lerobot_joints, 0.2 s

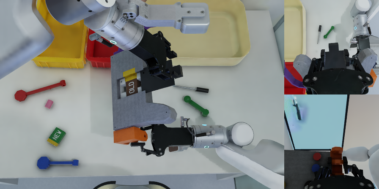R joints 59 58 -94 -101 -114 34 -44, 310 -3 195, -6 99 10, -100 -6 -7, 24. L joints -113 23 90 -81 -64 51 -56, 435 -67 344, 3 -60 -80, -100 -3 -2, 39. Camera 162 5 857, 37 -3 -93, 2 -100 3
{"right_j1.pos": 59.1, "right_j2.pos": 58.0, "right_j3.pos": -94.0, "right_j4.pos": -101.2, "right_j5.pos": -114.4, "right_j6.pos": 33.5, "right_j7.pos": -44.2, "right_grip.pos": 34, "left_j1.pos": -112.8, "left_j2.pos": 23.1, "left_j3.pos": 89.8, "left_j4.pos": -80.9, "left_j5.pos": -64.0, "left_j6.pos": 50.7, "left_j7.pos": -55.6, "left_grip.pos": 56}

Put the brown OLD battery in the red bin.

{"right_j1.pos": 59.1, "right_j2.pos": 58.0, "right_j3.pos": -94.0, "right_j4.pos": -101.2, "right_j5.pos": -114.4, "right_j6.pos": 33.5, "right_j7.pos": -44.2, "right_grip.pos": 0, "left_j1.pos": -114.3, "left_j2.pos": 27.2, "left_j3.pos": 92.9, "left_j4.pos": -83.6, "left_j5.pos": -56.1, "left_j6.pos": 36.9, "left_j7.pos": -62.2, "left_grip.pos": 57}
